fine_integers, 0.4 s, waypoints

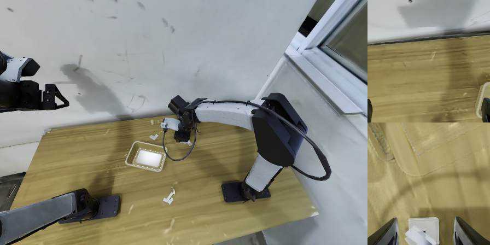R 271 -48 43, 8 23 -97, 97 -24 3, 51. L 268 353 315, 47 -1 -88, 0 -100 1, 98. Camera -24 -11 623, 54 -10 -84, -10 -99 5
27108,-4773,4333,-23502,-18553,-3146,5127,26820,35255,31535,30389,76,7610,9820

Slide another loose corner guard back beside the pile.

26504,-5841,1526,-23398,-18730,-2343,5060,26826,35252,31544,30385,78,7617,9820
